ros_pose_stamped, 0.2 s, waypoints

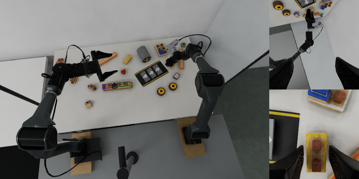R 473 -285 27, 20 14 -97, 54 -84 -1, 49. L 333 77 308, 31 -90 -32, 94 23 27, 81. Camera -46 -5 908, 37 -2 -93, -9 -100 -2
right_pose: {position: {x: 0.4733, y: -0.2853, z: 0.0271}, orientation: {x: -0.953, y: -0.278, z: -0.117, w: 0.039}}
right_gripper: {position: 0.0487}
left_pose: {position: {x: 0.3329, y: 0.0773, z: 0.3083}, orientation: {x: 0.562, y: 0.585, z: -0.267, w: 0.521}}
left_gripper: {position: 0.0806}

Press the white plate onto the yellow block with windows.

right_pose: {position: {x: 0.4757, y: -0.2859, z: 0.0791}, orientation: {x: -0.954, y: -0.268, z: -0.131, w: 0.036}}
right_gripper: {position: 0.0491}
left_pose: {position: {x: 0.3330, y: 0.0773, z: 0.3083}, orientation: {x: 0.562, y: 0.585, z: -0.266, w: 0.521}}
left_gripper: {position: 0.0808}
